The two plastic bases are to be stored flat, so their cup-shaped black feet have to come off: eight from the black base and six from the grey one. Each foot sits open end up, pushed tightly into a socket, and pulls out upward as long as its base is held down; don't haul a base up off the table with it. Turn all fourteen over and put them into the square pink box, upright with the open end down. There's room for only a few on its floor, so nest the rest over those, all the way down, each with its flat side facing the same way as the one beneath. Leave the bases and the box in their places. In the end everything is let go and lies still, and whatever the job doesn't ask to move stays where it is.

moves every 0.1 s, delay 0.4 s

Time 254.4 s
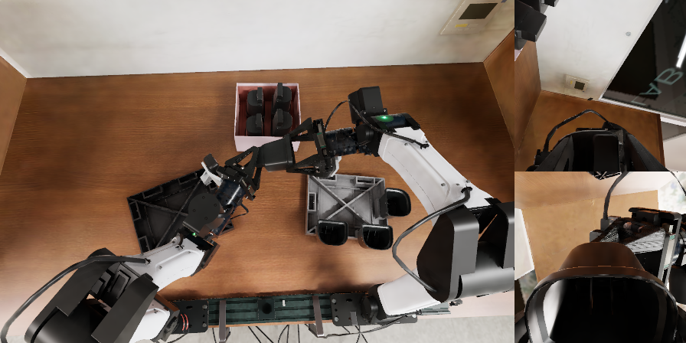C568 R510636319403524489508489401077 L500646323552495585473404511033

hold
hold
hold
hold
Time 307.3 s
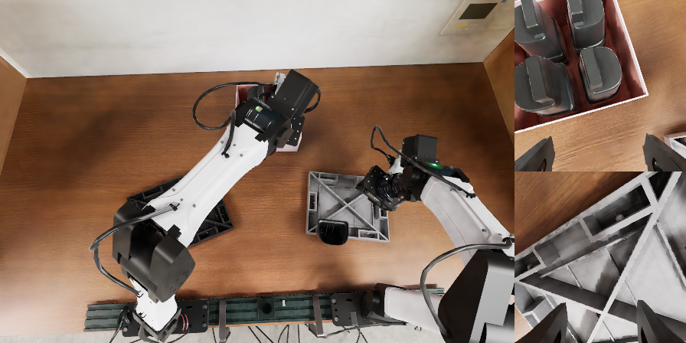C568 R564685303479596518578528444043 L513652340517583553594503466060

L538522428491550509510
L546517433493554506514
L553511438494557503509
L549517441493555503505
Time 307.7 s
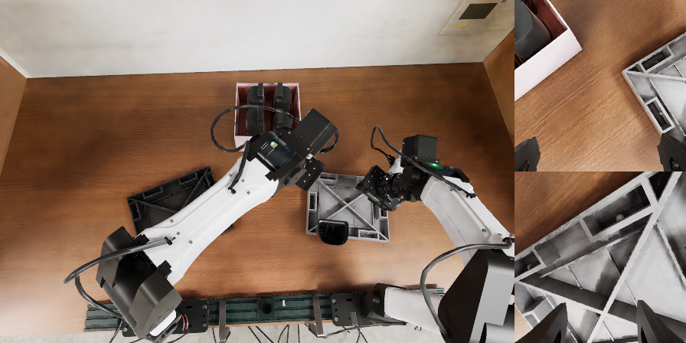C568 R564685303479596518578528444043 L523656317526589537574506433079

L545517444493553501500
L529521457494540500500
L517524470496528498500
L508514484497516498500
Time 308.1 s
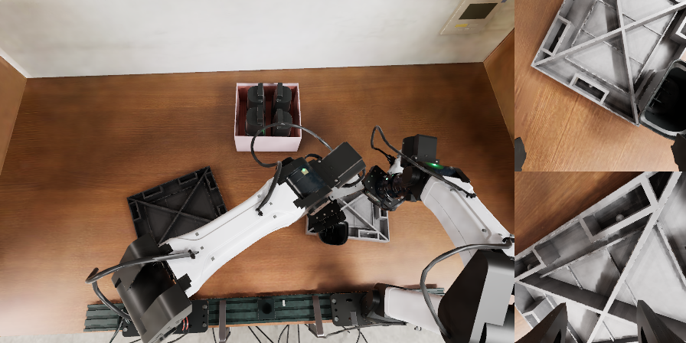C568 R564685303479596518578528444043 L537663296532594514531503405094

L502509488498510500500
L501504490498507500500
L501503491498505500500
L500503491498504500500
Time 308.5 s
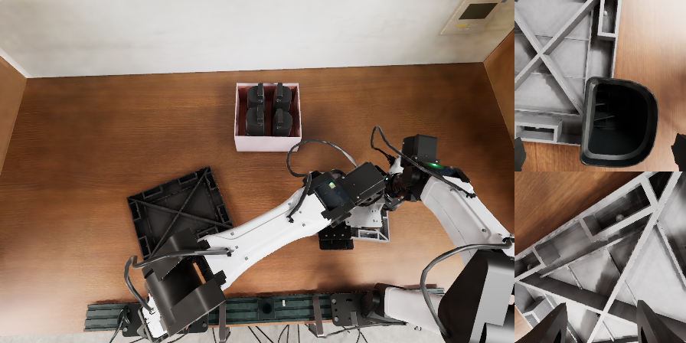C568 R564685303479596518578528444043 L546671284533594497496498400095

L500503491498504500500
L500502492498503500500
L501500495
L500500498
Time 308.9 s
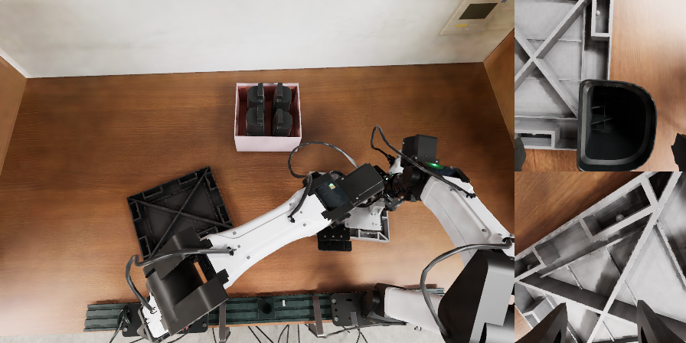C568 R564685303479596518578528444043 L546672284533594495492498400095

hold
hold
hold
hold
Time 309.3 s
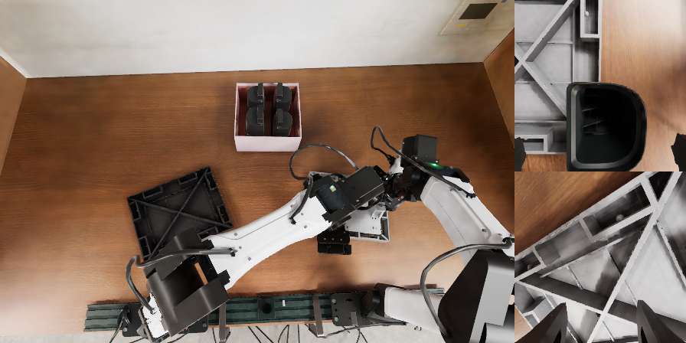C568 R564685303479596518578528444043 L546672282533594493489496401095

R501506501 L500507499500501500500
R502512501500501500500 L500515497500502500500
R501522499 L501522498
R501530496497501500500 L502526498
R500533494495501501500 L502524499
R500531494495501501500 L501521499
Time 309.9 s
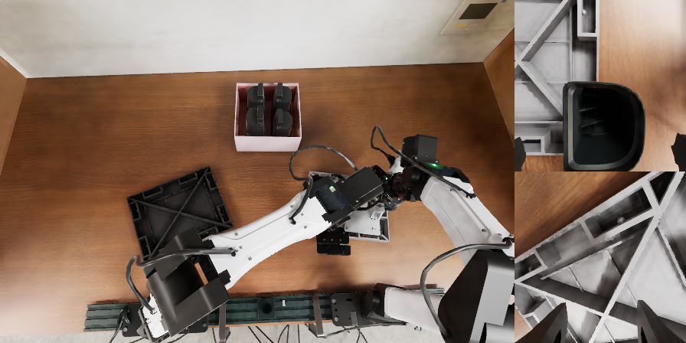C568 R564686304479596520578528445043 L546674281533594492488496401095

R501525495495501500500 L501512499
R501521495496501500500 L501506500
R501519490494501500500 L501502500
R501518485492501500500 L502501501
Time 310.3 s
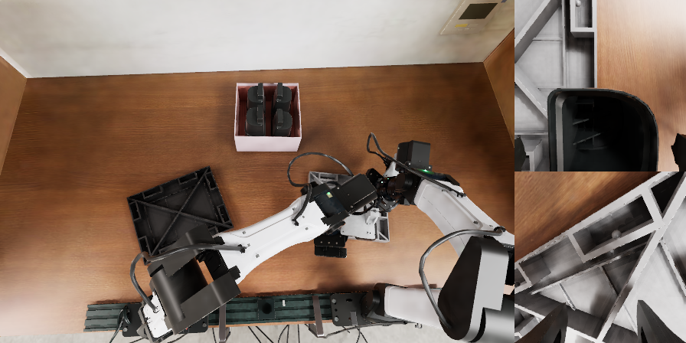C568 R564693305480595522578529445043 L546681281533594492487496401095

R502520480490501499500 L502501501
R503523476488501498500 L502501501
R504528470485501497500 L502501501501500500494
R504534463482501496500 L501501500500500500494
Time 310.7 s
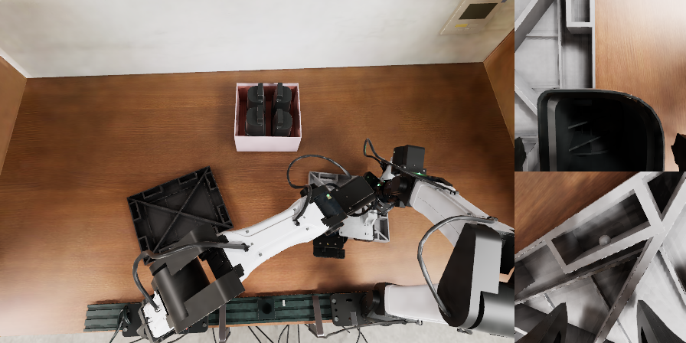C568 R564697304479596520578529445042 L546683280532594491487495401095

R504533464483501497500 L501501500500500500488
R504533464483501497500 L501500501500500500488
R504531465483501497500 L500500501500500500488
R504531465484501497500 L501499501501500500488
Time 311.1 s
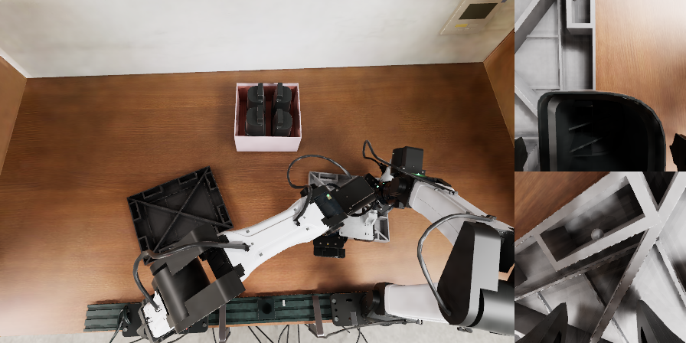C568 R564698303479596519578528444042 L546683280533594491487496401091

R504531466484501497500 L501498501501500500488
R504531465484501497500 L500498501501500500488
R504530465484501497500 L501498501501500500488
R504530465484501497500 L500498502501500500488
